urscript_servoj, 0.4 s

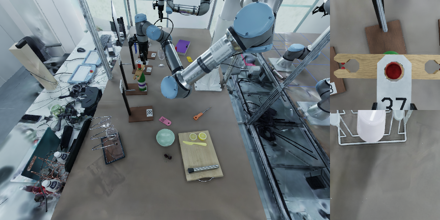R joints 93 -87 90 -91 132 -18, 518 -849 234, 5 -5 -100, 29 -96 6, 88. L joints -54 -145 -94 -63 -125 -39, 582 141 319, 0 0 -100, -13 -99 0, 47. Camera 403 1107 996, 1 -59 -80, -100 -4 2
servoj([1.6295, -1.5260, 1.5765, -1.5947, 2.2993, -0.3121]) # right
rq_move(0) # right
servoj([-0.9360, -2.5351, -1.6454, -1.0958, -2.1760, -0.6836]) # left
rq_move(117) # left

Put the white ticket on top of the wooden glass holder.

servoj([-0.9271, -2.5261, -1.6399, -1.1119, -2.1720, -0.6897]) # left
rq_move(233) # left
